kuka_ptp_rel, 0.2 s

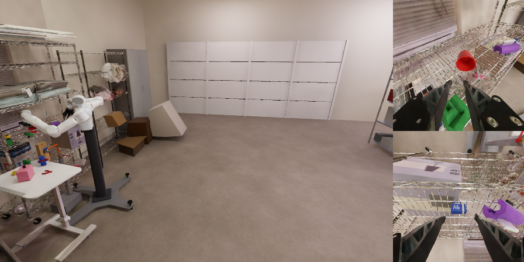R joints -9 31 16 -132 -34 -42 60, 304 -471 240, 47 -23 -85, 48 88 3, 65. L joints 27 -76 -54 -74 -4 52 -63, 569 -66 285, 30 -72 -62, -94 -32 -7, 29. Camera -412 2536 1026, -32 -88 -35, -94 35 0

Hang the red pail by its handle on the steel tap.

R: GRIP(65.7)
L: PTP_REL {A1 -1.34, A2 -0.53, A3 2.50, A4 -0.56, A5 0.41, A6 2.32, A7 -1.48}
L: GRIP(28.7)
